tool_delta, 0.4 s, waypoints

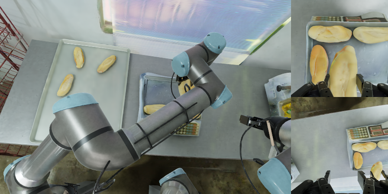R 457 554 166, 10 89 45, -98 1 19, 61. L 297 741 400, 0 100 0, -100 0 4, 58. Camera 972, 12 91 39, 99 -13 0

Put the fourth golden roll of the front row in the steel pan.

R500500500500500500501 L505489502500500500499
